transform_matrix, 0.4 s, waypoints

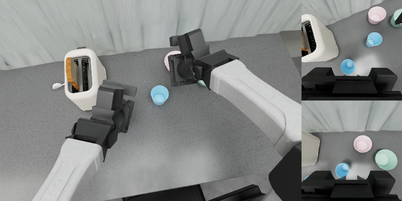R 475 -181 167, 49 6 -87, -8 -99 -11, 37. L 394 63 161, 44 -16 -88, -49 -87 -9, 37. Camera 249 -12 732, 31 -9 -95, -28 -96 0
right matrix: 0.870 -0.078 0.487 0.475 -0.121 -0.991 0.058 -0.181 0.478 -0.109 -0.872 0.167; gripper: 0.037
left matrix: 0.751 -0.488 0.445 0.394 -0.472 -0.868 -0.155 0.063 0.462 -0.093 -0.882 0.161; gripper: 0.037

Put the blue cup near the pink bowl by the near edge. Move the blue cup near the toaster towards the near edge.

right matrix: 0.906 -0.083 0.415 0.475 -0.127 -0.989 0.078 -0.168 0.404 -0.123 -0.907 0.137
left matrix: 0.748 -0.521 0.411 0.395 -0.518 -0.846 -0.128 0.053 0.414 -0.117 -0.903 0.136
